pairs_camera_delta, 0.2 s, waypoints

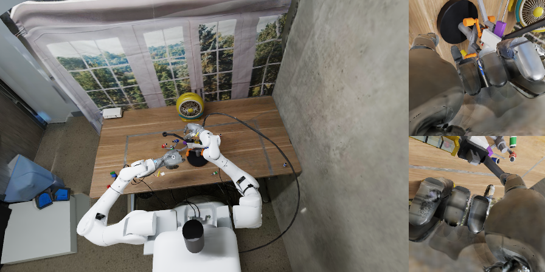R -128 -1 1365, -51 50 70, -8 78 -62, 18, tips -34 -151 236, -33 -176 236, -11 -149 138, 8 -150 135, 27 -154 126. L -153 174 1338, 8 24 97, 69 -72 12, 25, tips -52 150 232, -51 182 232, -27 152 133, -6 155 129, 17 164 122. Camera 1406, -1 -55 -84

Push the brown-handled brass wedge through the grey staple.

R: position x=+36 y=-17 z=-10 rotation rx=+0.5 ry=-2.8 rz=-0.4 grip=+2 thumb thumb_x=+0 thumb_y=-1 thumb_z=+0 index index_x=+0 index_y=+0 index_z=+0 ring ring_x=+0 ring_y=+0 ring_z=+0 | L: position x=-30 y=-10 z=-3 rotation rx=+0.3 ry=-6.3 rz=-2.7 grip=+3 thumb thumb_x=+0 thumb_y=+0 thumb_z=+0 index index_x=+0 index_y=+0 index_z=+0 ring ring_x=+0 ring_y=+0 ring_z=+0
